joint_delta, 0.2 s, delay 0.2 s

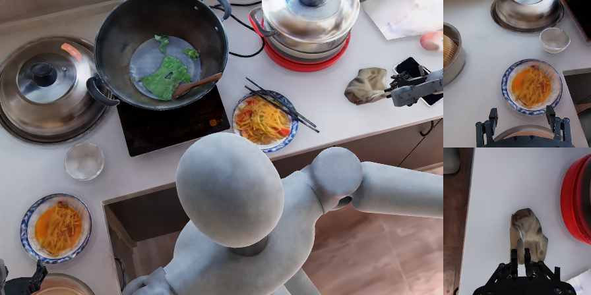R joints -83 47 76 -81 19 -49 73, 136 -600 105, 48 30 -82, 88 -17 45, 9. L joints 60 35 -77 -126 -40 42 -62, 257 415 195, 72 -34 -61, -41 -91 1, 70. Camera -151 159 1437, 29 -21 -93, -58 -82 0

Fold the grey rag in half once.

R501497507497512512502491
